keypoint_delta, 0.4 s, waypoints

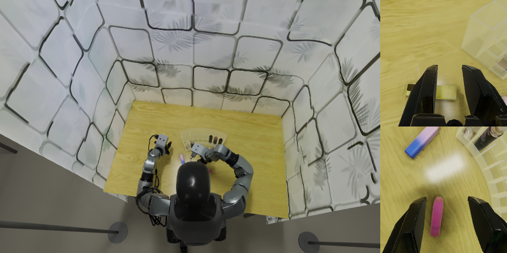R 41 1080 380, -35 91 23, 52 -1 85, 44. L -140 1091 480, 36 56 75, 90 1 -44, 26. Camera 1177, -1 88 47, 100 2 0

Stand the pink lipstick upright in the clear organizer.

R458524518618519422610522437 L499499500495499504502499499
